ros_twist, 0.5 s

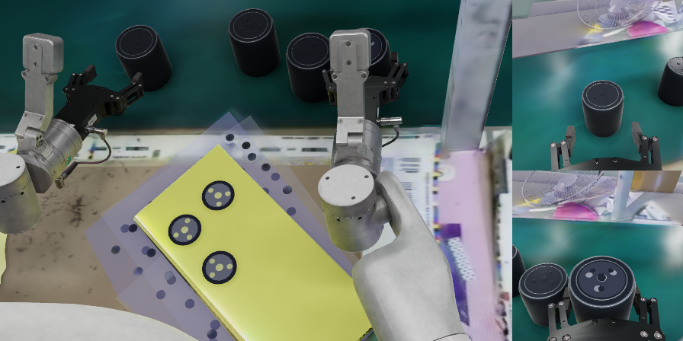R 545 -197 106, 96 -7 -26, -4 -99 12, 70. L 554 163 93, 92 -22 -34, -23 -97 0, 70. Camera -19 -197 832, 48 16 -86, 6 -99 -15

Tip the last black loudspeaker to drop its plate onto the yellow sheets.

right_twist: {linear: {x: -0.120, y: 0.079, z: -0.001}, angular: {x: -0.36, y: 0.00, z: 0.32}}
right_gripper: {position: 0.030}
left_twist: {linear: {x: 0.000, y: 0.000, z: 0.000}, angular: {x: 0.00, y: 0.00, z: 0.00}}
left_gripper: {position: 0.071}
